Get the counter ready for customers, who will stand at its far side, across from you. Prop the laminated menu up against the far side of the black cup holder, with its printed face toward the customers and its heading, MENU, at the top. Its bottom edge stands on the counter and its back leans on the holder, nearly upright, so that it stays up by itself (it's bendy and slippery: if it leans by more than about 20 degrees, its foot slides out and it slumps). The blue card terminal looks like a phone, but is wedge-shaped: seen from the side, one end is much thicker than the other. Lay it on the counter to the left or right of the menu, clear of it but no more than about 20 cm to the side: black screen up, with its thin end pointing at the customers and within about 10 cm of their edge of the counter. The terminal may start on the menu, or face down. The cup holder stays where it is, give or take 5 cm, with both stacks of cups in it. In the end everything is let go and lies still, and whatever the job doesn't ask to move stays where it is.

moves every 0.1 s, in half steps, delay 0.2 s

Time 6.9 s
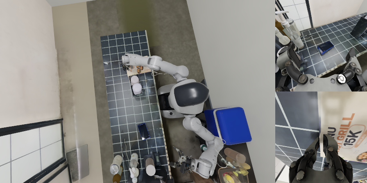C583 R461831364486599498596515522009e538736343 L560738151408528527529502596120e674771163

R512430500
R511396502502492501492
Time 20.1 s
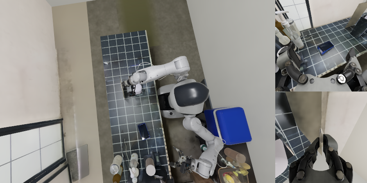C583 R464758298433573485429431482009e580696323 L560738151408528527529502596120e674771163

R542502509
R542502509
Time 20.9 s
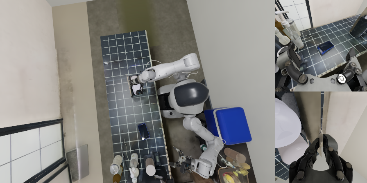C583 R481759302433573485429431482009e596692326 L560738151408528527529502596120e674771163

R532498506
R517498504
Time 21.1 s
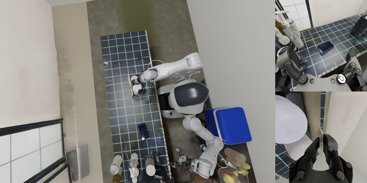C583 R485759303433573485429432482009e600692327 L560738151408528527529502596120e674771163

R504498501
R501498498500500500516
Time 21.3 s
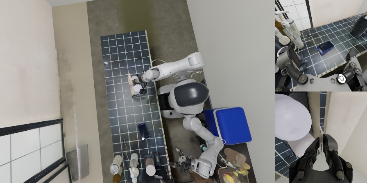C583 R488759304433573485429431482009e603692327 L560738151408528527529502596120e674771163

R501498498500500500516
R500498500500500500513
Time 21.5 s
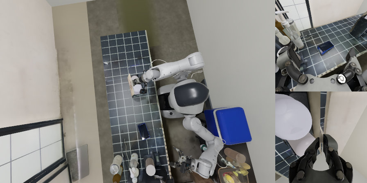C583 R488759304433573485430431482010e603692328 L560738151408528527529502596120e674771163

hold
R502482501
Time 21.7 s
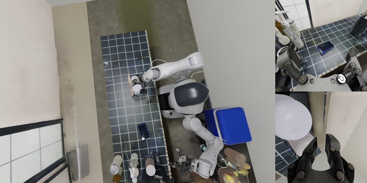C583 R488759304433573485430431482022e603692328 L560738151408528527529502596120e674771163

R504466501
R506440502
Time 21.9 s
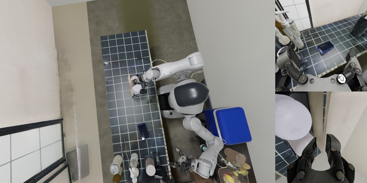C583 R488758304433573485429432482024e604692328 L560738151408528527529502596120e674771163

R508428503
R506424502
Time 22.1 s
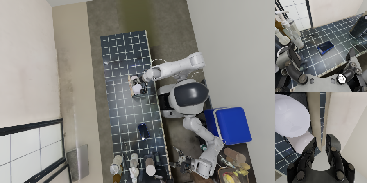C583 R489754304434573485429432482024e605692328 L560738151408528527529502596120e674771163

R506430502
R503458502
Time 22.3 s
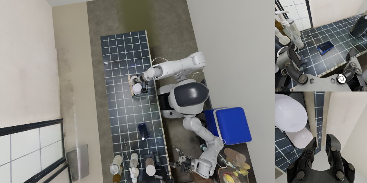C583 R490747304434573485429432482024e607692328 L560738151408528527529502596120e674771163

R499484502
hold
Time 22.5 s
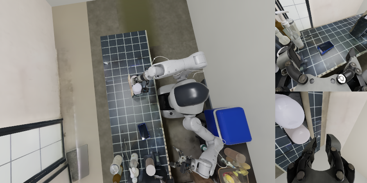C583 R491741304433573485429432482024e608692328 L560738151408528527529502596120e674771163

hold
L499500497e500498500
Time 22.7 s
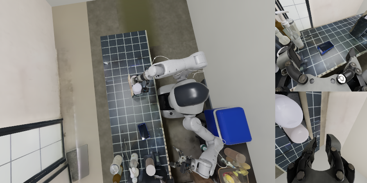C583 R491740304433573484430431482024e608692329 L560738151408528527529502596120e674771163

L500500493498498499500e503492502
L497502486498494499500e507486504
L495502478497492498500e508478505
L496504469496490495500e512468508
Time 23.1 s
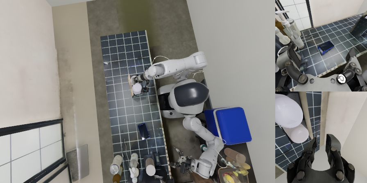C583 R491740304433573485430431482024e608692329 L560738151408528526528503596120e674770163

L496504462493488496500e512460510
L496506459490486493500e514452512
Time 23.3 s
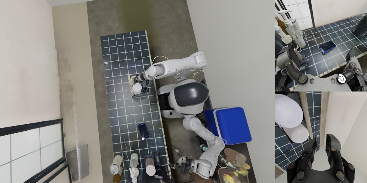C583 R491740304433573485430431482024e608692329 L559738148407529523525504597120e675768164

L495506456489486491500e511444512
L495506453487486491500e508436513
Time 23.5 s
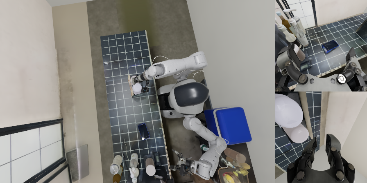C583 R491740304433573485430431482024e608692329 L559738144407531518521506598120e676763165

L494506451485486490500e505430515
L491504451483488486500e498424513
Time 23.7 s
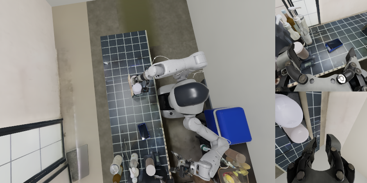C583 R491740304433573485430431482024e608692329 L558739140407534512516510598120e677758166

L487502454480490487500e491418513
L484502459478492486500e486414515
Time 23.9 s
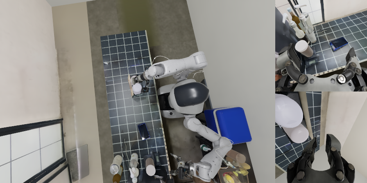C583 R491740304433573485430431482024e608692329 L557739135408538506512515598120e678750168

L480506461476494482500e478410515
L473506468474498481500e467408514
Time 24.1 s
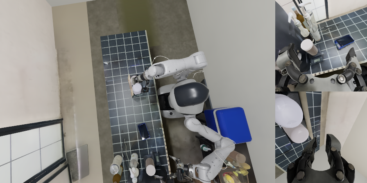C583 R491740304433573485430431482024e608692329 L555739131409542500510522597120e677742169

L469508475474502481500e458408513
L462512482474506478500e449410512
